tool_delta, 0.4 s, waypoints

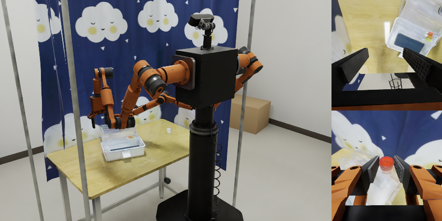R -276 747 1927, -76 50 41, 48 0 88, 32. L -393 693 1626, -2 100 3, 76 -1 65, 73. Camera 935, 0 34 94, 100 0 0

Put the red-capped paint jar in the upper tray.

R471500521500499500489 L500499500500500500500
